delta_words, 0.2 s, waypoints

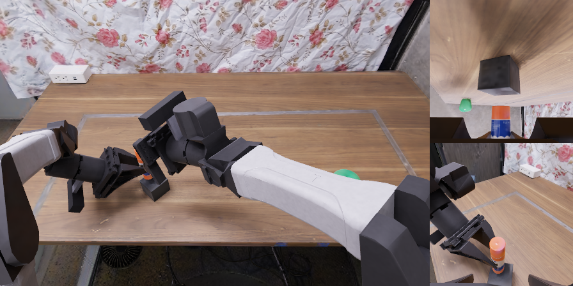R -130 469 394, -74 41 53, 58 0 81, 74. L -184 527 419, 69 67 27, -38 1 92, 23. Camera 643, -1 73 68, 100 1 0

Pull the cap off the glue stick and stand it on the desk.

R left 26 down 8 away 16 cw 1 tipleft 1 L right 0 tipaway 0 close 23
